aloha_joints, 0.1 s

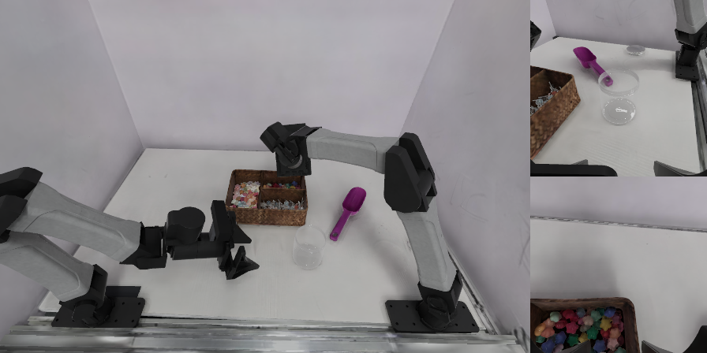R joints 48 125 109 -46 42 38, 399 -98 120, 73 -19 -66, -10 -98 17, 55. L joints -73 79 26 34 0 0, 112 38 99, 28 -90 -33, -96 -29 -1, 73. Camera -250 2 678, 75 0 -66, 1 -100 1
[-1.273, 1.384, 0.459, 0.588, -0.004, 0.004, 0.99, 0.845, 2.174, 1.901, -0.810, 0.734, 0.670, 0.75]

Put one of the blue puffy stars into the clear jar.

[-1.273, 1.384, 0.459, 0.588, -0.004, 0.004, 0.99, 0.829, 2.245, 1.954, -0.821, 0.736, 0.674, 0.63]
